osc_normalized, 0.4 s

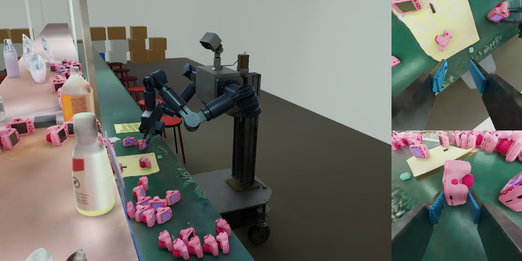R 519 -88 34, 56 64 -53, 71 -70 -10, 32. L 545 220 200, -8 -26 -96, -56 -79 26, 37. Base. Head 10 45. Camera 946 1905 847, -34 -88 -34, -93 36 0

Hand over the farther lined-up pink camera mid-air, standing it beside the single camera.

[0.002, 0.000, -0.018, 0.000, 0.000, 0.000, 1.00, 0.000, 0.000, 0.000, 0.000, 0.000, 0.000, 0.20, 0.000, 0.000, 0.000, 0.000, 0.000]
